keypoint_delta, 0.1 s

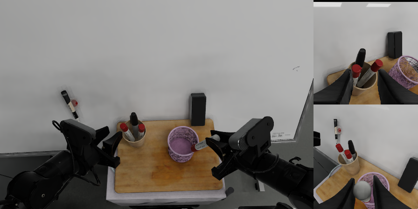R 119 546 169, -60 52 60, 77 16 62, 17. L -127 606 202, 48 49 73, 88 -20 -44, 30. Camera 813, -2 90 43, 100 2 0

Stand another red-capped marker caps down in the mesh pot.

R497497504522528495498519478 L495503511498532476500523484
